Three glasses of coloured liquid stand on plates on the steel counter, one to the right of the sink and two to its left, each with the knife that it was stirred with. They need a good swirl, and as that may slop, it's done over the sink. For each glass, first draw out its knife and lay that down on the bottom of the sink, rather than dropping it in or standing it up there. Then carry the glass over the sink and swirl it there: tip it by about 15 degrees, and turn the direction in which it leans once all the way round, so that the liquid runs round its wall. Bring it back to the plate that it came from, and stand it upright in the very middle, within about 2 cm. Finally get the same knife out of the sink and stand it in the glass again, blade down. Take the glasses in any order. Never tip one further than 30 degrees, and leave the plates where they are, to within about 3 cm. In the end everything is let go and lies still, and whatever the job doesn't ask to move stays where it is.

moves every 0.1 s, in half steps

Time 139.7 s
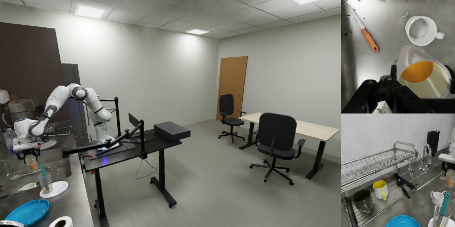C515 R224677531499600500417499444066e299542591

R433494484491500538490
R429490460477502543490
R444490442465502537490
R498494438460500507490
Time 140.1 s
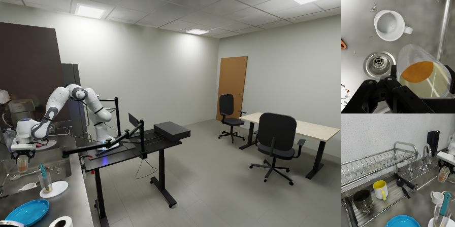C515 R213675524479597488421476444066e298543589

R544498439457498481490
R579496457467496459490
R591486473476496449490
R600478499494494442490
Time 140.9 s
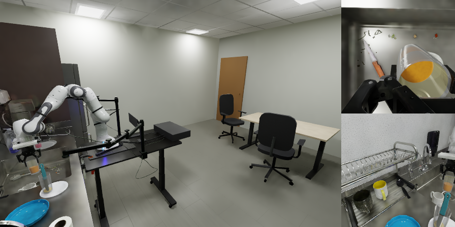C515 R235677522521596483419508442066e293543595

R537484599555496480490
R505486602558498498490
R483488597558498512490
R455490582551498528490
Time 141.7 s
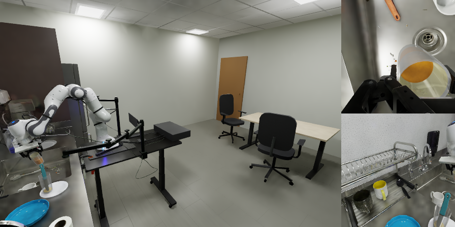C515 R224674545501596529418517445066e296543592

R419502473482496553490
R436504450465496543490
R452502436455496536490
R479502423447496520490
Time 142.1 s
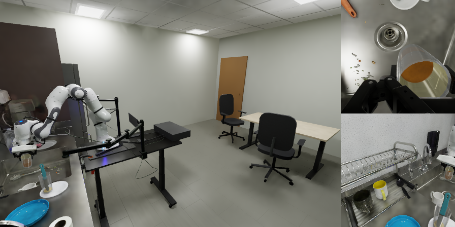C515 R210675535474596511420485442066e296543591

R501502414444496508490
R531502415444496490490
R551500416445496476490
R592490427463496461490
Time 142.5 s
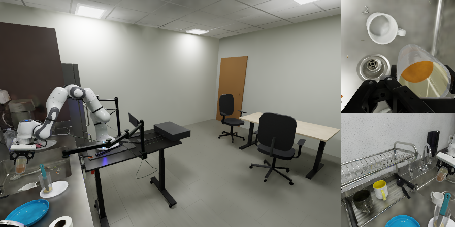C515 R212676522476596487421473445066e293543593

R622478436480496451490
R642458437503496456490
R652438431519498463490
R642426423527500477490
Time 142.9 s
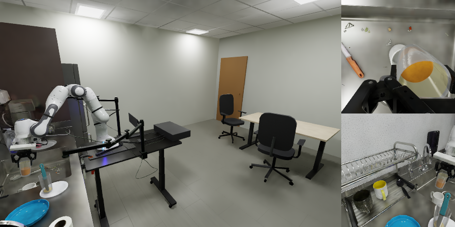C515 R232673511499599485418490443066e294542595

R631424418530502487490
R615432408528504497490
R601442403522506503490
R596456387516506503490
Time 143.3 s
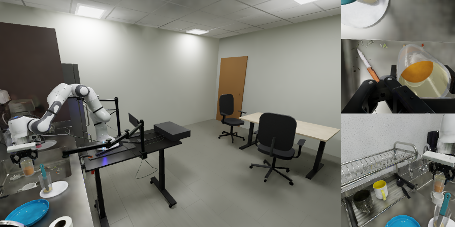C515 R251662496500600497419498442066e300542590

R596470373510506502490
R599488363508506500490
R601500355506506498490
R601518353506506498490
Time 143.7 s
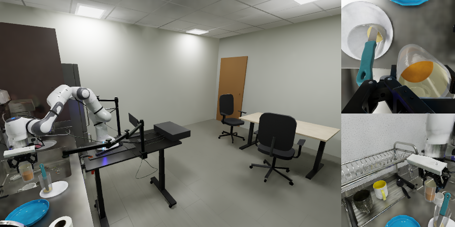C515 R268659476499600499418499442066e304548581

R601530351504506498490
R597550353504506498490
R595564353504506498490
R589586361504506498490
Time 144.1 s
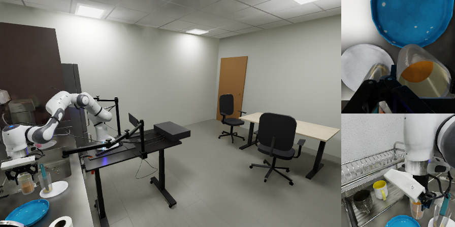C515 R284666455500600499419499442066e307561567

R584600365504506500490
R561602394504506500490
R537596421502506500490
R512564452502506498490
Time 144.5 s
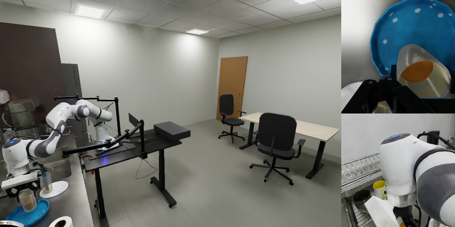C515 R296681441500600500419500442066e311580555

R495528472502506498490
R490500486502506498490
R492486492502506500490
R496486498502506498490
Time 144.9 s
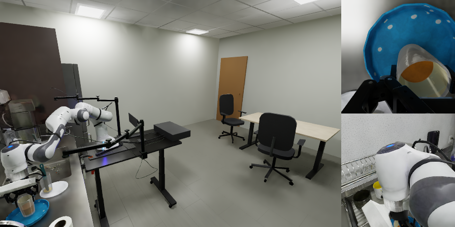C515 R295684438499600499418499442066e311587553

R496492502504506498490
R498498504
hold
hold
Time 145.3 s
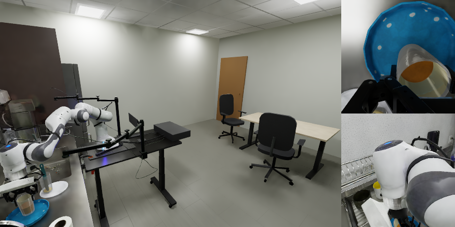C515 R294683438500600501417500444066e310587553

hold
hold
R504498500
R502496500
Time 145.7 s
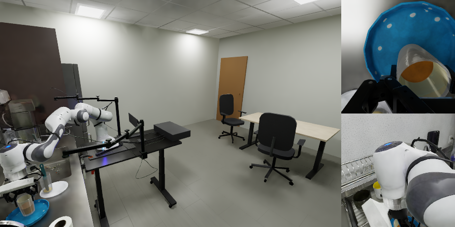C515 R295683438500600501417501444066e310588553

hold
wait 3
R500508494
R500516486
R500524486
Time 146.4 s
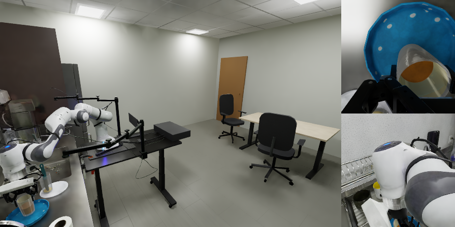C515 R295683438501600501417501444066e310589552

R500530486
R500524490
R500514492
R502506492498498502523
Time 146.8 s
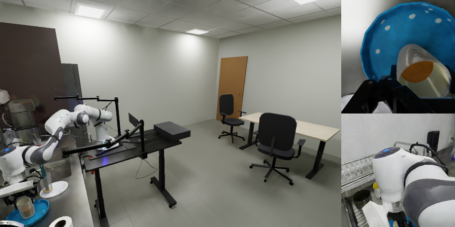C515 R294687437501600502417502445066e310593552

R502500492498498502523
R502500494498498502523
R502502496498498502515
R502508500500498502506
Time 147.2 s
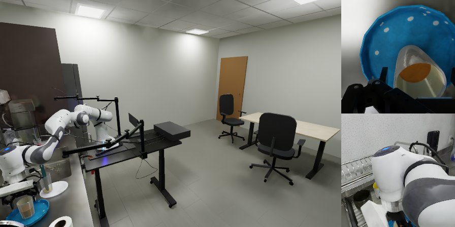C515 R295686436500600501417501444088e310593551

R500508502
R498508502
R496504500
R496502500
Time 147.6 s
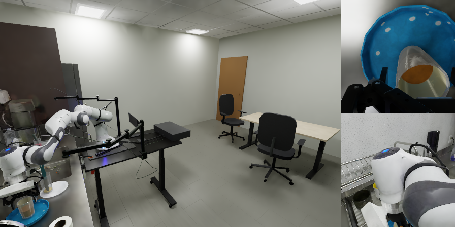C515 R295687436500600501417501444088e310593551

R496500498
hold
hold
R500470498
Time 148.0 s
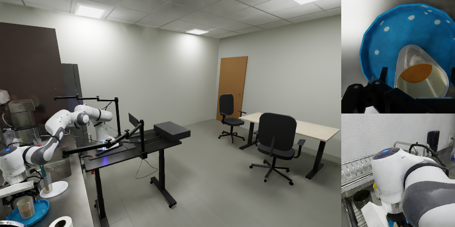C515 R294687436500600501417500444088e310593551

R500438498
R496390504496498498500
R491350516498496496500
R464338557496490492500
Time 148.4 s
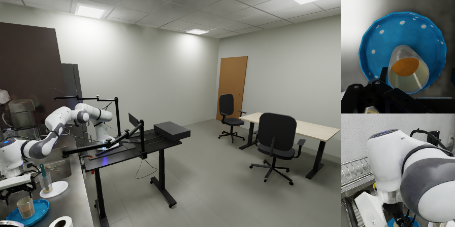C515 R293674433498600496418496443088e310586554

R437342600494486486500
R413380647491482478500
R402412679485478474500
R409464713485474470468
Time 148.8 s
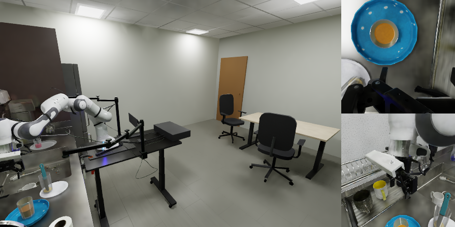C515 R273648441504599484423492436087e302565566

R428522745491470468468
R449582766495466466471
R457614766493466466481
R464614745489468466492
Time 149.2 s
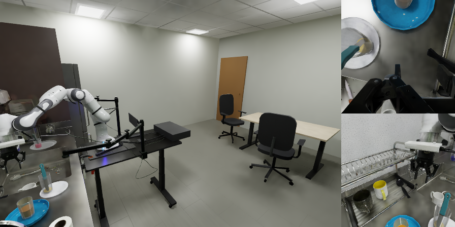C515 R256655473523595480434500425056e293550584

R461586715481470469500
R460568691479472471500
R460566675477472473500
R468576667479474473500
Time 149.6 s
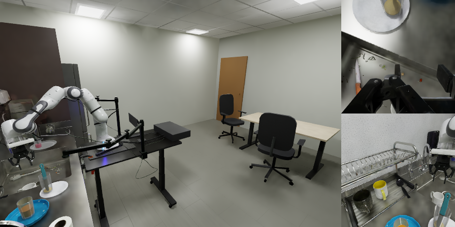C515 R244670503538589476446501416056e284547595

R473586659481474473500
R475602651485480474500
R477614643489484478500
R480626635491490484500
